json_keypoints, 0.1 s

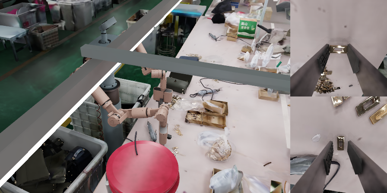R 554 -329 32, -1 2 -100, 32 -95 -2, 29. L 432 69 34, 0 -1 -100, -100 -4 0, 38. Camera 872 -1534 1286, -28 78 -56, 94 34 0
{"right": {"points": [555.0, -331.0, 152.0, 546.5, -305.8, 32.5, 562.0, -352.2, 31.6]}, "left": {"points": [432.3, 69.5, 153.9, 402.7, 67.7, 34.1, 460.9, 70.0, 33.8]}}

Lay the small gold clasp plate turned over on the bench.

{"right": {"points": [555.6, -330.7, 149.9, 546.6, -306.0, 30.3, 561.8, -351.9, 29.4]}, "left": {"points": [432.0, 69.5, 152.1, 405.3, 68.2, 32.2, 457.4, 70.4, 31.9]}}
